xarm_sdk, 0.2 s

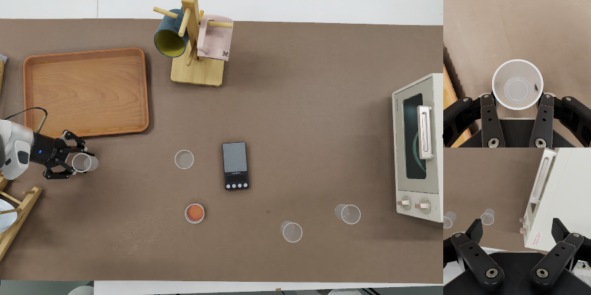R 502 -452 373, -8 -5 -100, 22 -98 3, 87. L 467 379 24, -22 -53 -82, -92 40 0, 50. Camera 434 -16 865, 9 0 -100, 0 -100 0
right.set_servo_cartesian([502.2, -451.9, 372.7, 178.4, 5.2, 12.5])
right.set_gripper_position(847)
left.set_servo_cartesian([466.8, 378.8, 24.5, -179.9, -34.9, -113.4])
left.set_gripper_position(488)

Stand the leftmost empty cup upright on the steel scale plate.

left.set_servo_cartesian([468.0, 379.6, 39.6, -179.8, -35.0, -113.4])
left.set_gripper_position(491)
